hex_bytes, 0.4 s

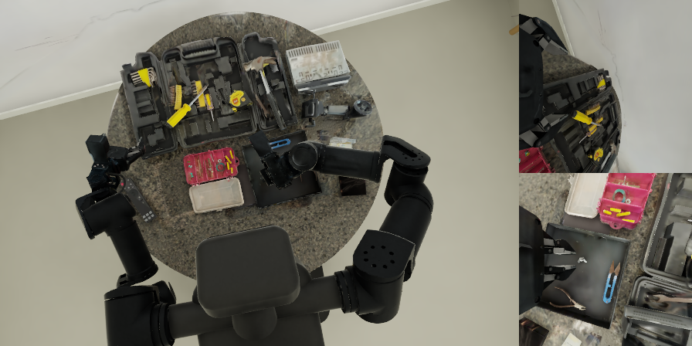R 50 1210 80, -1 100 0, 87 1 48, 23. L -407 1126 196, 9 59 80, 99 -2 -10, 107. Camera 1270, 0 100 7, 100 0 0

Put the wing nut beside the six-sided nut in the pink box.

8747F99AD800808803C91800800800800800800000
